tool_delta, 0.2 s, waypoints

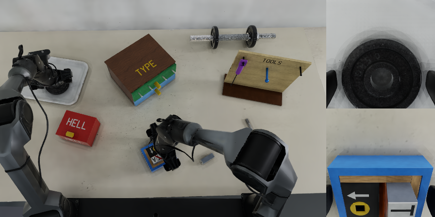R -2 841 185, -12 99 -7, 46 -1 -89, 105. L -414 837 457, -6 97 25, 97 0 23, 103. Camera 865, 0 92 38, 100 -1 0

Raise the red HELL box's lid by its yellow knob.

R502501506501500499500 L480504443500498500501
